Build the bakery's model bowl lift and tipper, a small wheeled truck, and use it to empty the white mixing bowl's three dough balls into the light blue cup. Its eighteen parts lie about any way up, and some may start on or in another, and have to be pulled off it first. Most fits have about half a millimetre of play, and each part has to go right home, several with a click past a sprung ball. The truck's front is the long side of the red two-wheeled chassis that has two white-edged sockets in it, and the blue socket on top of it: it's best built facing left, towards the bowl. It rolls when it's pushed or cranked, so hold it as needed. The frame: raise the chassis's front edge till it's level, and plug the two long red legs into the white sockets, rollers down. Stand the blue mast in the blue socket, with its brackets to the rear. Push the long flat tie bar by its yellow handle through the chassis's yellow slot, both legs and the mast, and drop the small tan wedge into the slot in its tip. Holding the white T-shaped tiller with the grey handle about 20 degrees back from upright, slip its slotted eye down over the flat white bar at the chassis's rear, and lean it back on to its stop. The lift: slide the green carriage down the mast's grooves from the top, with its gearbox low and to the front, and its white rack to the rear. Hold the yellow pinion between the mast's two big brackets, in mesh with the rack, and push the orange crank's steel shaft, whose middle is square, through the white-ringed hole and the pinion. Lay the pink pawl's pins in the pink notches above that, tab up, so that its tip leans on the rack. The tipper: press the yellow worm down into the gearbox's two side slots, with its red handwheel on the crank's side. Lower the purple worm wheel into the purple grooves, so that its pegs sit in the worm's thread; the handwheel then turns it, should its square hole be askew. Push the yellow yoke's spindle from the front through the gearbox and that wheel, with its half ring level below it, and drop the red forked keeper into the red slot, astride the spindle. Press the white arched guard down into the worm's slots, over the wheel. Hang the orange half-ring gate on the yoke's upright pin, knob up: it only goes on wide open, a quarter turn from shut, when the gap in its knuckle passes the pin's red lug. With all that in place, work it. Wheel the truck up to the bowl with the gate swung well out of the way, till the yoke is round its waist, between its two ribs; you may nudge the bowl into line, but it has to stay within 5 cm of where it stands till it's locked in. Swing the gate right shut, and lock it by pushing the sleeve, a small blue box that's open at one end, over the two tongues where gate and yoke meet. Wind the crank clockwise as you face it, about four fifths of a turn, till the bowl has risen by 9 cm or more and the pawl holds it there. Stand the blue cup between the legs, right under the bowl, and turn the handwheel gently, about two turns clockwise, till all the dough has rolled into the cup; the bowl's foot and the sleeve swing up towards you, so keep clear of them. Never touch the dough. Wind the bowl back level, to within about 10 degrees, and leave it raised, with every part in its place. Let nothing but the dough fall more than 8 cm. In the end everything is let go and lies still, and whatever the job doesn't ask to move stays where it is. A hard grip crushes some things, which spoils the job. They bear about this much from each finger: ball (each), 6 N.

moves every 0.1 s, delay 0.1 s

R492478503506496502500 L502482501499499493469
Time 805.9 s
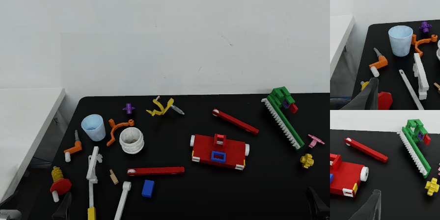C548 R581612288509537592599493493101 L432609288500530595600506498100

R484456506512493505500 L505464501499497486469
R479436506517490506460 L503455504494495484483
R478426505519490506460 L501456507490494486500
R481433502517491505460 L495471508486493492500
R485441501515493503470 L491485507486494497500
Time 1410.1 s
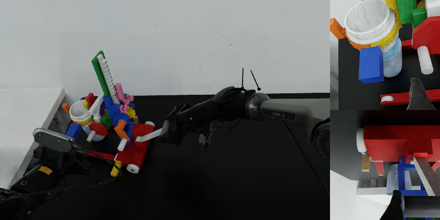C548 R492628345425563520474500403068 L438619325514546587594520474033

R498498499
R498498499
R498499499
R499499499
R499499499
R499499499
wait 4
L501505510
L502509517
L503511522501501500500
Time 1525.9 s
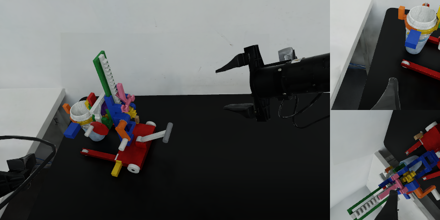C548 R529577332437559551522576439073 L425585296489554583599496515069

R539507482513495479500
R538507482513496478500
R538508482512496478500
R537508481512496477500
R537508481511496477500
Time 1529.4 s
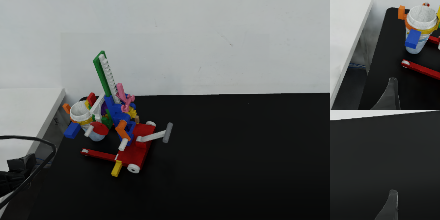C548 R585589293512563577599500484073 L425586296489555583599496515069

hold
hold
hold
hold
hold
hold
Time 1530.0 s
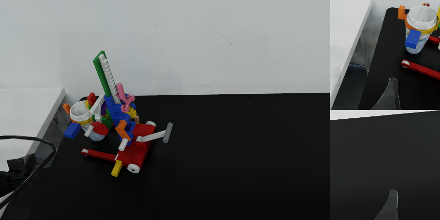C548 R585589293513563577599500484073 L425586296489555583599496515069

hold
hold
hold
hold
hold
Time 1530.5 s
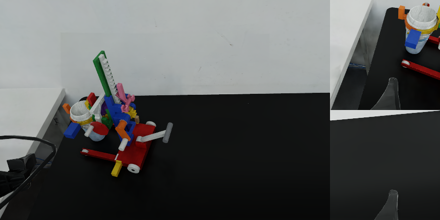C548 R585589293513563577599500484073 L425586296489555583599496515069

hold
hold
hold
hold
hold
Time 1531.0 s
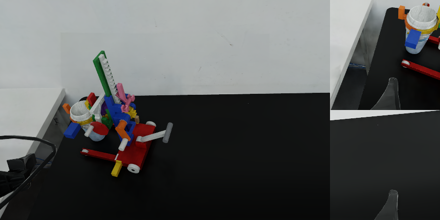C548 R585589293513563577599500484073 L425586296489555583599496515069

done
